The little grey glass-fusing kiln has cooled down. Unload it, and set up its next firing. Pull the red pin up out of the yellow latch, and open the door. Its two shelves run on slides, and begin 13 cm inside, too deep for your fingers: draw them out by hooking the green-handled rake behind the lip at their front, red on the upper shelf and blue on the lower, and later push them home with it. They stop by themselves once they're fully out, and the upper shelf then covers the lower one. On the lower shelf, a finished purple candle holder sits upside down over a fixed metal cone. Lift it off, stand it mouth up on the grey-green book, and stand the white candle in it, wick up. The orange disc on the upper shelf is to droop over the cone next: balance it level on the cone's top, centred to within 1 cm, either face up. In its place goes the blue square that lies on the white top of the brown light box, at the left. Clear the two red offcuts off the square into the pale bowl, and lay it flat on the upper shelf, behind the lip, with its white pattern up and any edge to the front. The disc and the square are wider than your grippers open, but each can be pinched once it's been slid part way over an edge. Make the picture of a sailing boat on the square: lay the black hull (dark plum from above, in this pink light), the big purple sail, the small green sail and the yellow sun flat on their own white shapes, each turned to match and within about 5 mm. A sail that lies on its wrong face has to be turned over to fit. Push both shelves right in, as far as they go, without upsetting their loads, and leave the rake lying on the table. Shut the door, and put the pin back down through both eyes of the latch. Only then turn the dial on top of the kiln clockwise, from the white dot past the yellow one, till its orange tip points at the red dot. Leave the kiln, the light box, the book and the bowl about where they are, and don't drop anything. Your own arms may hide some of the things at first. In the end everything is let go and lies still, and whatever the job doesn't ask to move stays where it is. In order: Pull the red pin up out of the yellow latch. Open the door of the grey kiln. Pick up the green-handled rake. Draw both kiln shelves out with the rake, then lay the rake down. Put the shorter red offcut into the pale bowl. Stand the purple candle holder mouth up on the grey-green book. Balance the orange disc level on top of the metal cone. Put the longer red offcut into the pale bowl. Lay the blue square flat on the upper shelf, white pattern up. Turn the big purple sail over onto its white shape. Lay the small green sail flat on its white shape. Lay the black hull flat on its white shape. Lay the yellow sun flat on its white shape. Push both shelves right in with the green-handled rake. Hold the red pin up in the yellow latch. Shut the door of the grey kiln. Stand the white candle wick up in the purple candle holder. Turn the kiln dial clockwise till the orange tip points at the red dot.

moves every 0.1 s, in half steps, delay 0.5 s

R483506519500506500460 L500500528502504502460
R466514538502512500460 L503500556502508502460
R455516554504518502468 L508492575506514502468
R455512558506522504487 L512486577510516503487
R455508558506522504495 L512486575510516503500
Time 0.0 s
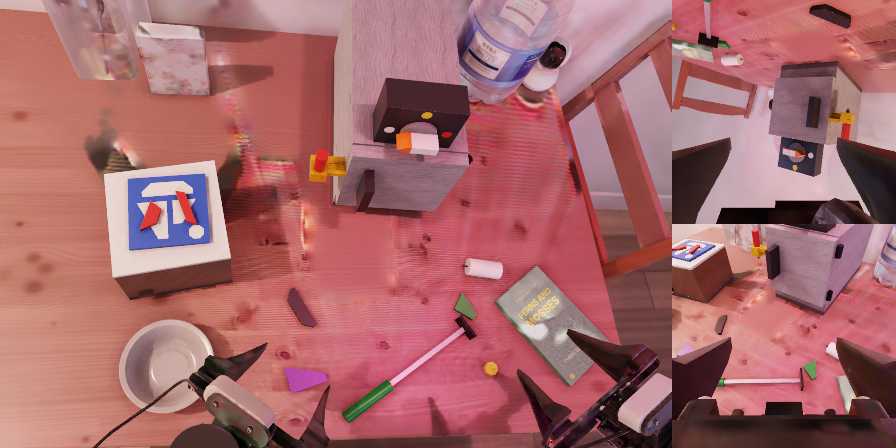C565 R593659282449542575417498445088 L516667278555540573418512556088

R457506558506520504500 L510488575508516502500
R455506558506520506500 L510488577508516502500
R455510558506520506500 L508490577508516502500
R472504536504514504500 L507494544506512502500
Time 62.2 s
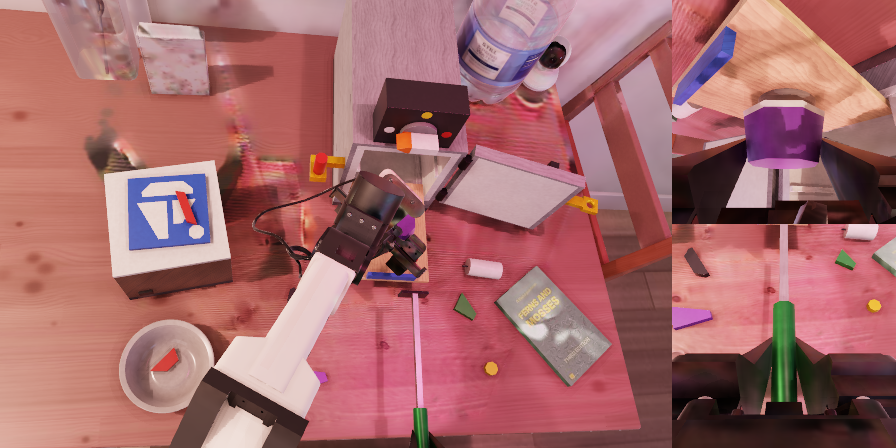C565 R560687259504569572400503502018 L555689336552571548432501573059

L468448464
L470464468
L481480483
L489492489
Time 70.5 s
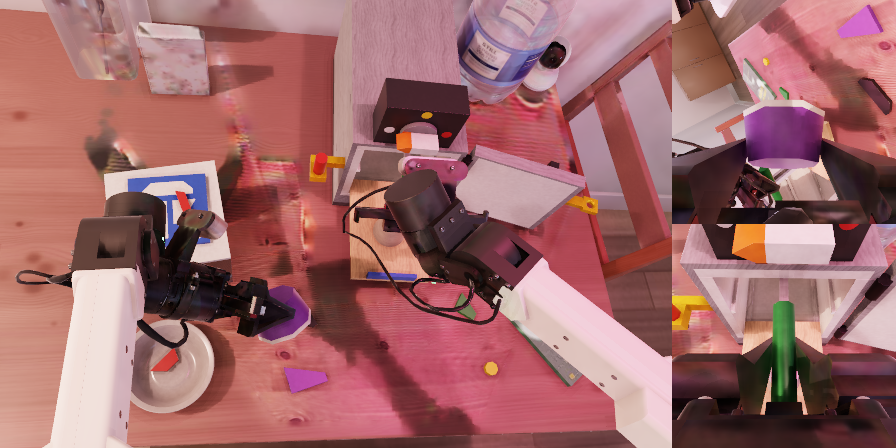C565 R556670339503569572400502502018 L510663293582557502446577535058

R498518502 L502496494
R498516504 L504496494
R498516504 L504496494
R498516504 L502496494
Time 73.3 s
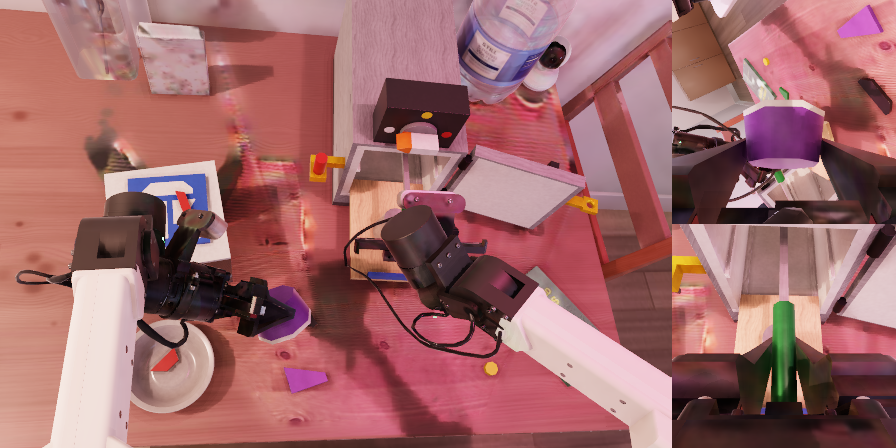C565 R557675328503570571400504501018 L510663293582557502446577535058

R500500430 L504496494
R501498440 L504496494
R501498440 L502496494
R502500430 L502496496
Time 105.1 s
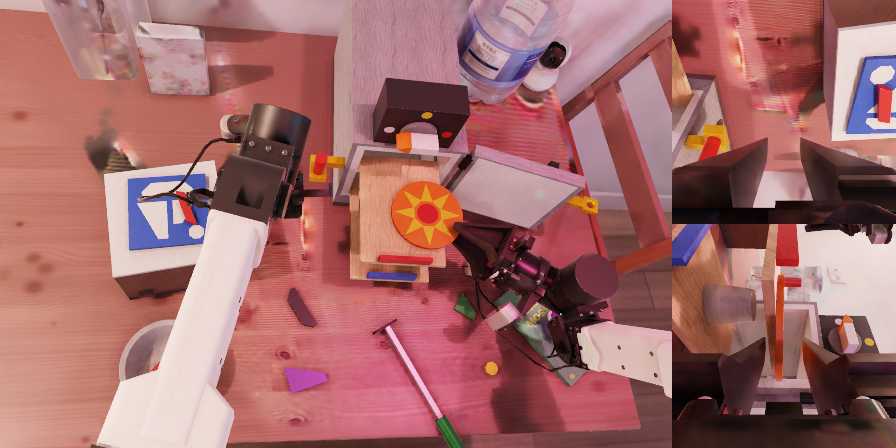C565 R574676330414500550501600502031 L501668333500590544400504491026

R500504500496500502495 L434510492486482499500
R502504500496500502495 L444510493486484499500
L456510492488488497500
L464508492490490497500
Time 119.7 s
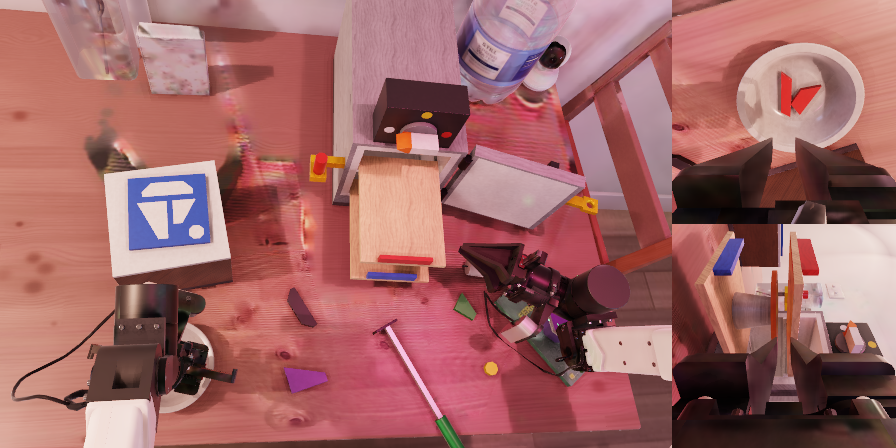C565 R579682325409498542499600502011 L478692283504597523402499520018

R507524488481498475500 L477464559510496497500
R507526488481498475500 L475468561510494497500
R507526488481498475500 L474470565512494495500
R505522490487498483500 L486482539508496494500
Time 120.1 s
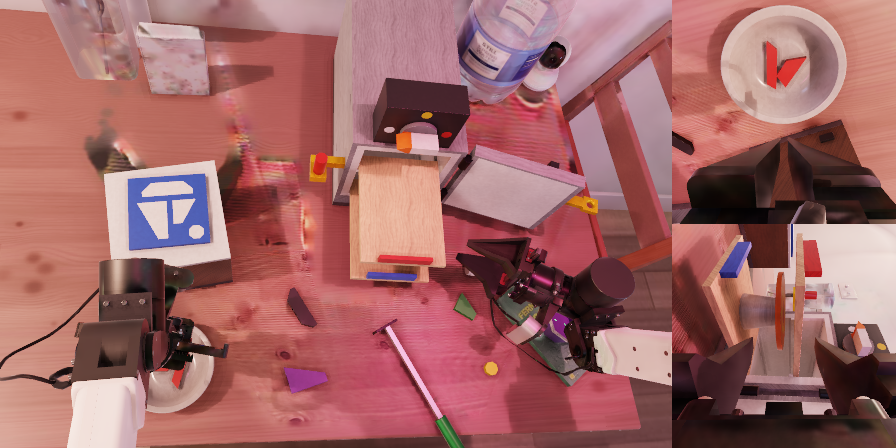C565 R580682324409507541506600496053 L474686291503596527401498516003

R505520490487498483500 L486484543510496497500
R505520488485498479500 L479482557510494497500
R507520486483496477500 L472480573514492495500
R505518488487498483500 L483486545510494495500
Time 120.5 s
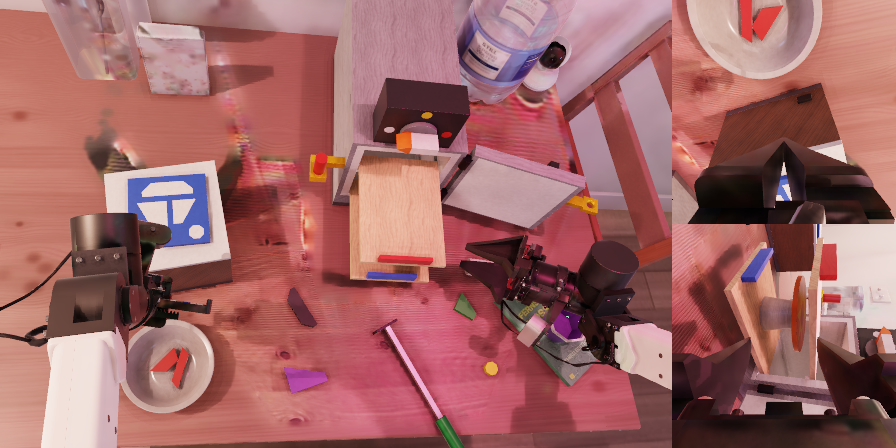C565 R581684323411524538521597487055 L469679302502594533401498512000

R505518486487498483500 L483494545510496497500
R505516488485496479500 L477498559512494497500
R505518486483496477500 L474502569514492495500
R507524480480496471500 L474504563512492495500
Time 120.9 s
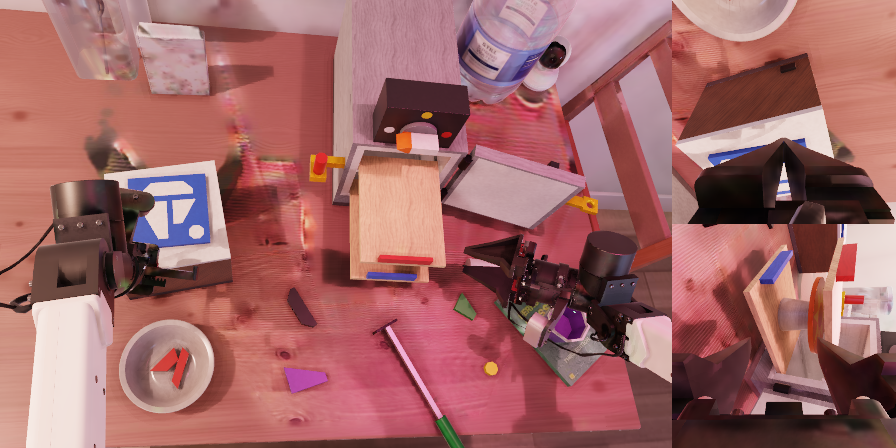C565 R582687322414537535532593479055 L464677312501593537400498508000

R509526478476496467500 L479506557512494497500
R511526477474496464500 L488504535508498496500
R514530473472494464500 L497496518506500496500
R514530473470494464500 L502492508
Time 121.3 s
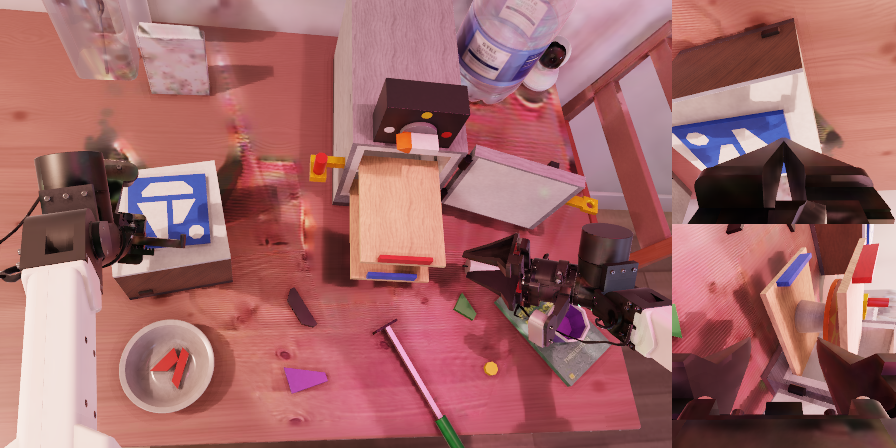C565 R583688321418548532540587473055 L460677320500591541400498504000

R514530473470494462500 L504494504
R514528473470496462500 L504494504
R514526471472496464500 L504494504
R516526471472496464500 L504496504
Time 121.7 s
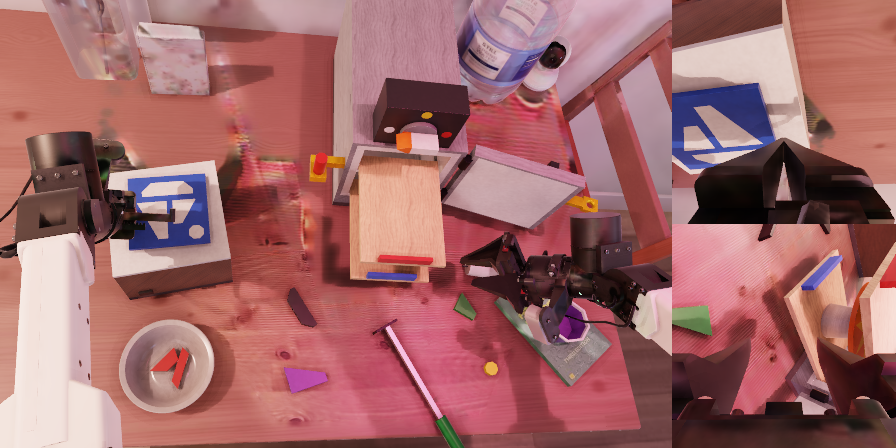C565 R584692318430568522558572463055 L455679330499589545400499500000

R516524471470496464500 L504496504
R516522471470496464500 L504494504
R514520473474496468500 L504496504
R511516475477498475500 L504496504
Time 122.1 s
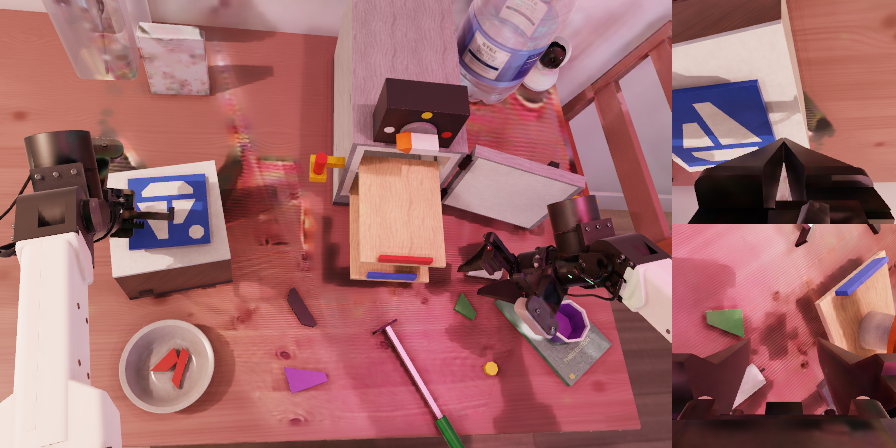C565 R586696316447584509573551455055 L455679330499589546400499500000

R511514477479498477500 L504496504
R511514477479498477500 L504496504
R509512478483498483500 L504496504
R509508480485498485500 L502496502
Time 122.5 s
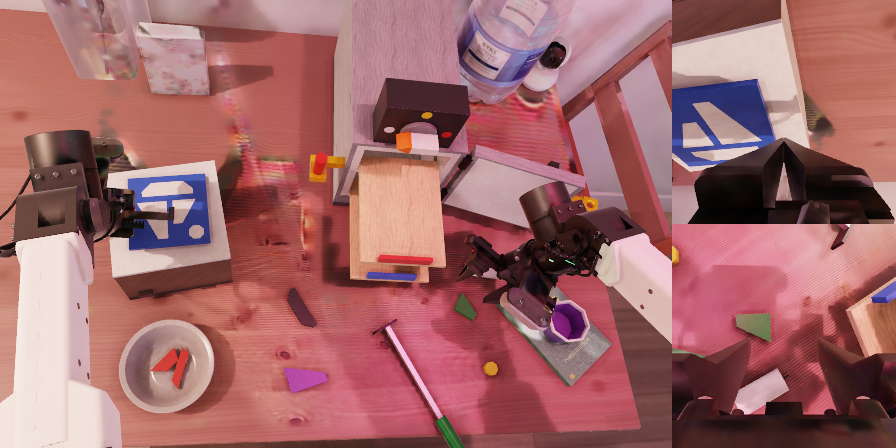C565 R588699313466594495583527451055 L455679330499589546400499500000

R509506482487498487500
R505506482488498491500
R505504486490500495500
R503502488494500498500
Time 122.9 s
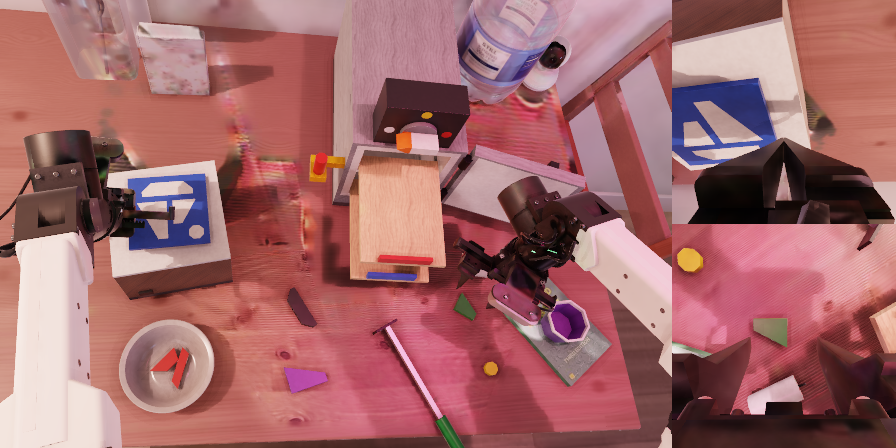C565 R589702312480597485586510450055 L455679330499589546400499500000

R503502488494498498500
R503502490494498498500
R501500490
R503502488494498498500
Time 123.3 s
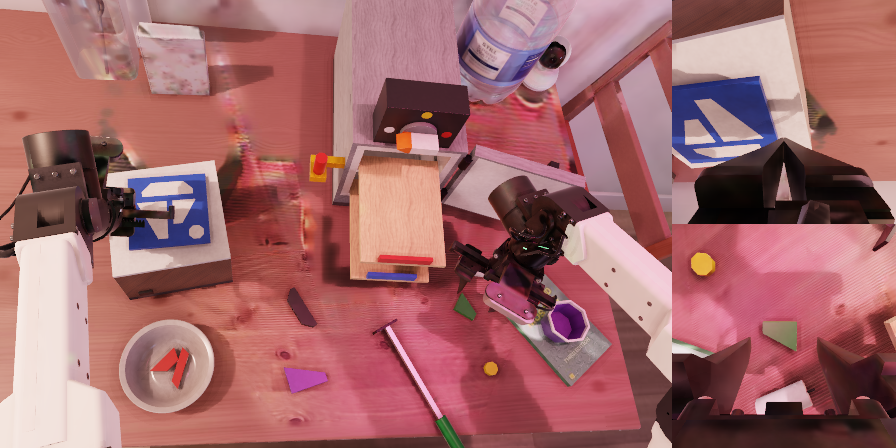C565 R590702310485597481587503450055 L455679330500588547400500500000

R503502488
R503502488
R501502488
R503502488
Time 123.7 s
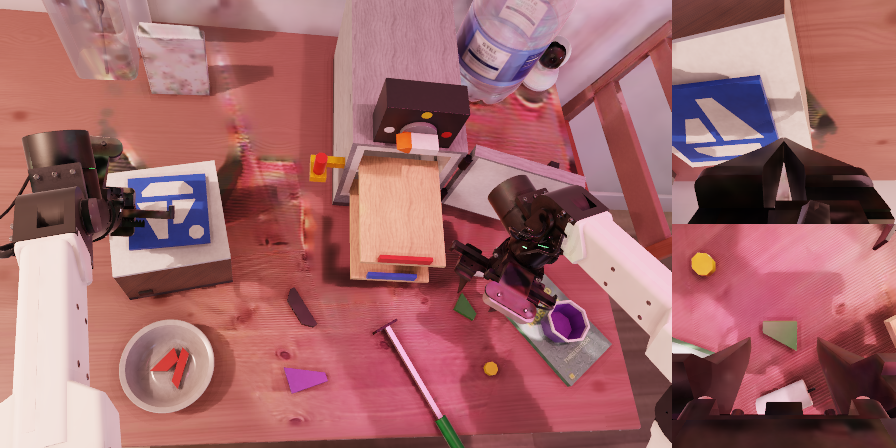C565 R590702311486597480586503450055 L456678330500588547400500500000

R503502488
R503502488
R501520486 L500506500
R501538482494498500500 L500510500
R497544488 L500514500
R494538494 L500514502
R494532496 L500514502
R496530494 L500514502
R496520496 L508512502
R496508496 L514510503
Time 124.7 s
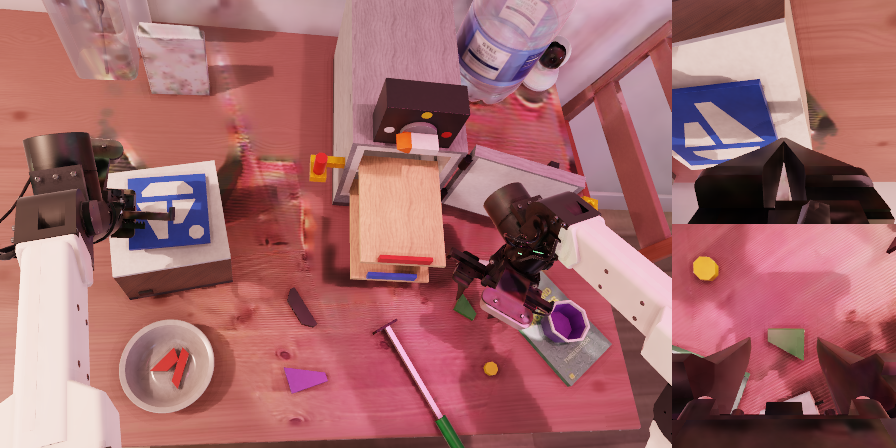C565 R591707308487597478587501450055 L456680330500588547400500500000

R496502496498500500492 L520506503
R498502494498500500492 L526504505
R498500496498500500484 L528500506
R500500496498500500484 L530500504
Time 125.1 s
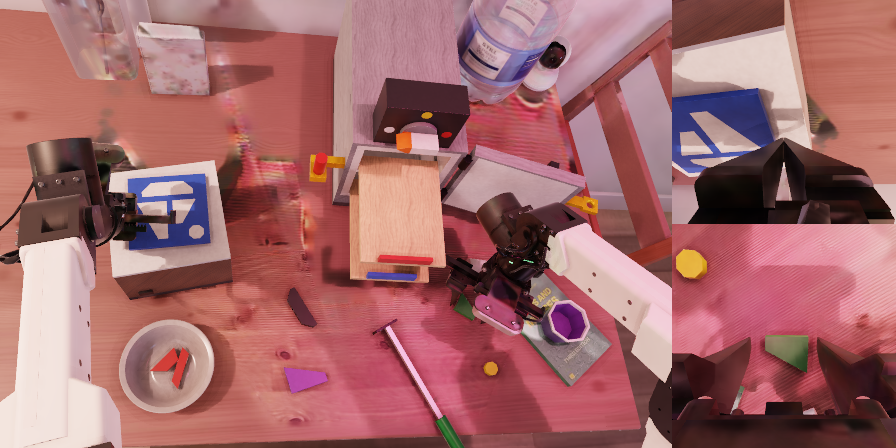C565 R590712308487597479587501451055 L456682330500588547400500500000

R500500496498500500484 L528500504
R500500494496500500484 L526502503
R500500494496500500484 L526502503
R500500494496500500492 L526502503
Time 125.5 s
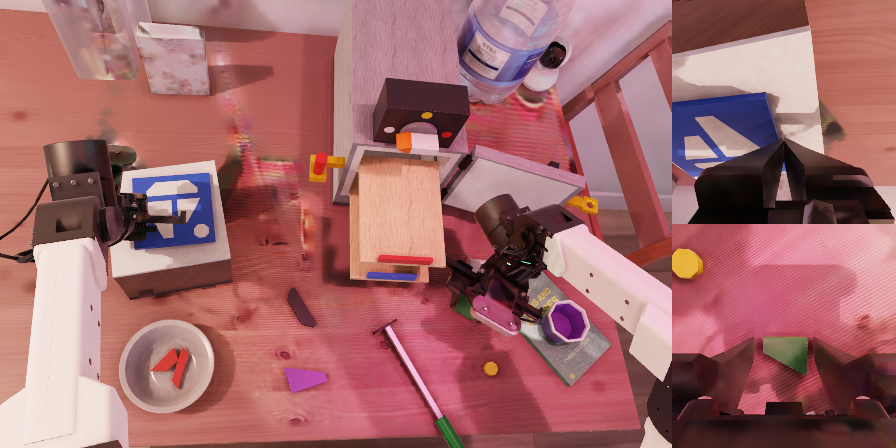C565 R590713308487597479587501450046 L459683331501588547400501500000

R500502494496500500492 L524500503
R500502494496498500492 L522500503
R500480492 L512500503
R500456492 L504500502
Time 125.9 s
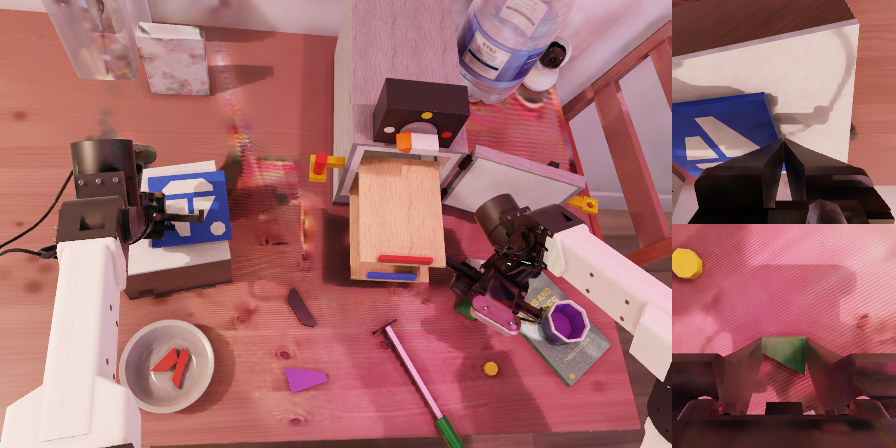C565 R590713308487597479587501450035 L465683332501588547400501500000

R501446490 L488476495
R501448490 L476452491
R501472488 L476452491
R501488490 L486468491
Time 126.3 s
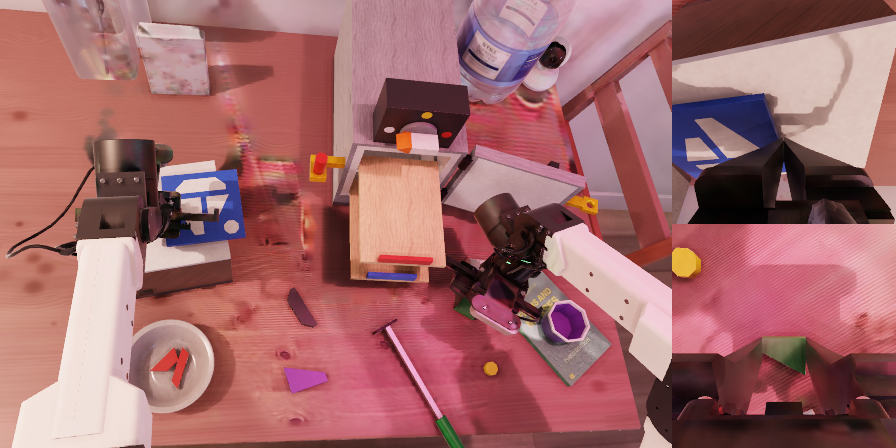C565 R590713308487597479587501450035 L469683332501588547400501500000

R501498490 L495484490
R500500492 L496486492
R500500492 L496484496
R500498494 L494484496
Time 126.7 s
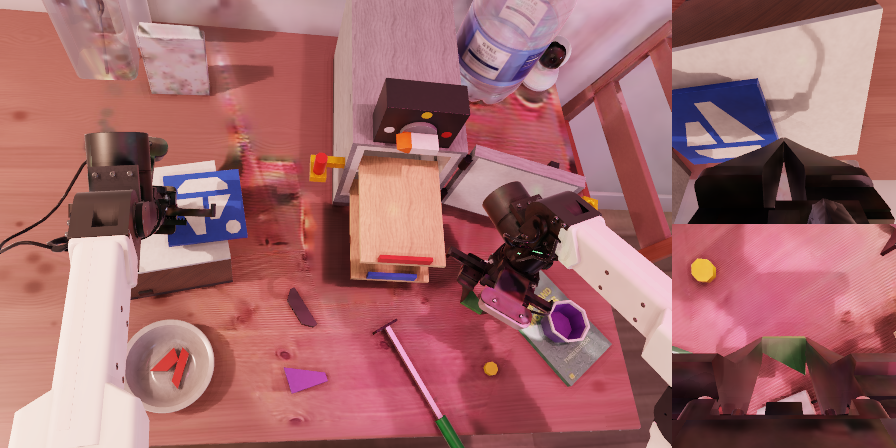C565 R590704309487597479587501450035 L467677332500588548400501499000

R500498494 L494484496
R500498494 L496486496
R500500494 L498492498
R500500494
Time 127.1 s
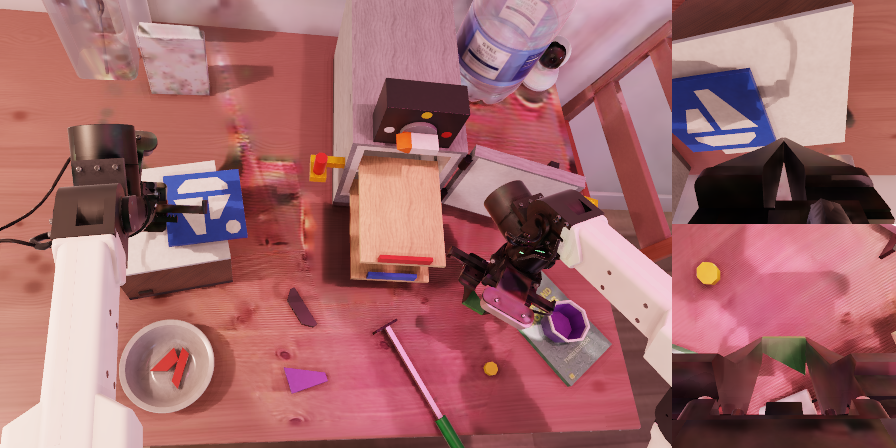C565 R590703308487597479587501450035 L466674331500588547400501499000

R500500494
R500500494
R500500494
R500500494
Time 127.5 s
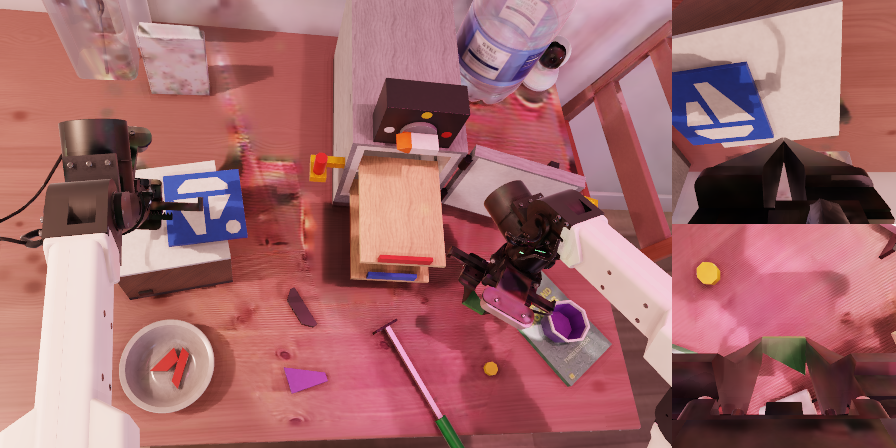C565 R590703308487597479587501450035 L465671330500588547400501499000

R500500496
hold
hold
R498500498500508500490 L509482486501502510530
R498500500500518502490 L518462473505504520530
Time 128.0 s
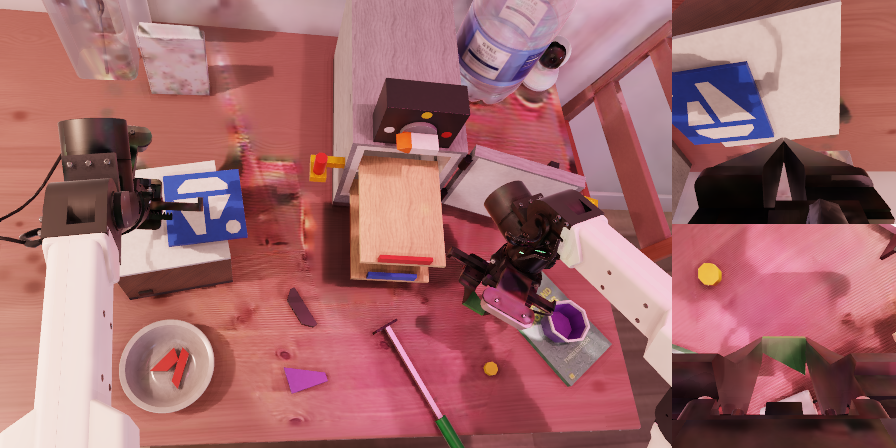C565 R590703308487597478587500450035 L465671330500588547400500500000

R496500504502526502490 L524446461506506528521
R496500508502532502490 L524444457506506532500
R498500508502530500490 L516454461504504530500
R498500508502536502490 L518458463504504534500
R496500508502544502490 L522458461506506538500
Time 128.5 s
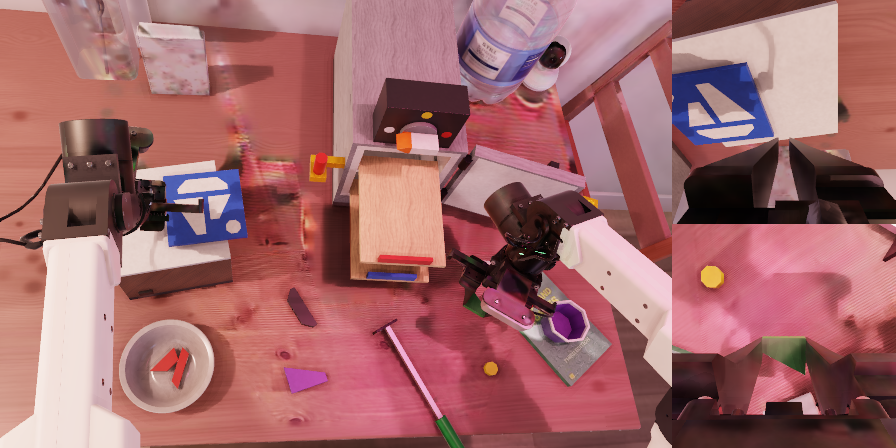C565 R590704307487597477586499449035 L465669329498588548400497501017

R495502510502548502490 L528466464508508542500
R493502510502550502490 L524474469509506545500
R495500510502550502490 L523486479509506545500
R495500512502550502490 L521490485511506545500
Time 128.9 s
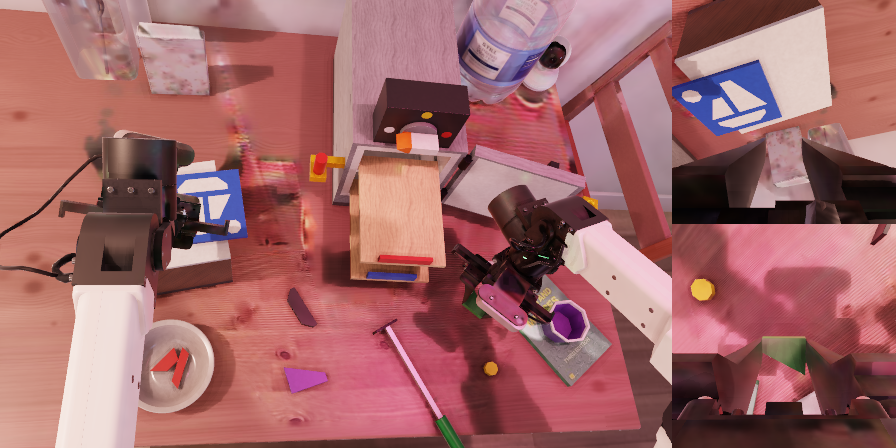C565 R590704307484597480576499435035 L471658322485583553402479505029

R495500512502550502490 L521496489513506545500
R493500512502550502490 L523498491513506545500
R493500512502550504490 L524500493513506545500
R493500512504550504490 L524504495513506545500
